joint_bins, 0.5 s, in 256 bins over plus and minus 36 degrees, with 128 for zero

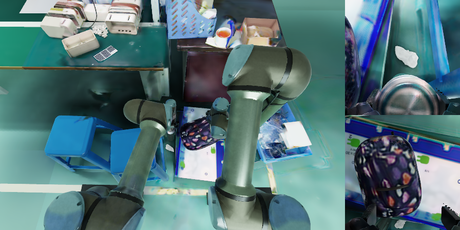R joints 83 -27 123 -186 -90 -105, 450 -223 495, -1 0 -100, -99 -17 1, 87. L joints -102 -196 -52 -41 87 -17, 520 40 197, -34 2 -94, -9 99 6, 75. Camera 71 7 1531, 40 1 -91, 1 -100 -1

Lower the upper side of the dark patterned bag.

128 128 128 128 128 128 254 128 164 79 161 132 127 103
